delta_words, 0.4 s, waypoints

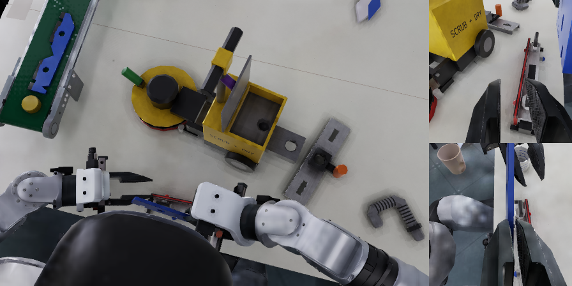R -37 619 64, -79 60 15, 25 10 96, 5. L -113 659 113, 94 33 8, 6 9 -99, 21. Camera 761, 0 96 28, 100 0 0

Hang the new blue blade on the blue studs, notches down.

R right 5 down 83 near 17 tipaway 1 ccw 4 tipright 20 close 5 L left 14 down 21 away 6 tipnear 5 cw 12 tipleft 9 close 2
